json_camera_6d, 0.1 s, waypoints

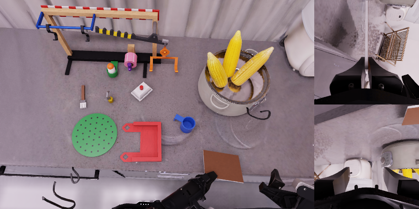R 367 213 569, 32 -45 83, -91 -38 15, 64. L 183 238 666, 81 -34 48, 15 -66 -73, 4. Camera 772, 2 -40 -91
{"right": {"position": [0.367, 0.213, 0.569], "rotation": [-0.247, 0.806, 0.538, -0.913, -0.379, 0.149], "gripper": 0.064}, "left": {"position": [0.183, 0.238, 0.666], "rotation": [-0.563, -0.670, 0.485, 0.155, -0.662, -0.734], "gripper": 0.004}}

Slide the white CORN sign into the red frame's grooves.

{"right": {"position": [0.400, 0.233, 0.562], "rotation": [-0.349, 0.754, 0.556, -0.819, -0.534, 0.211], "gripper": 0.064}, "left": {"position": [0.130, 0.191, 0.649], "rotation": [-0.532, -0.314, 0.786, -0.155, -0.877, -0.455], "gripper": 0.000}}
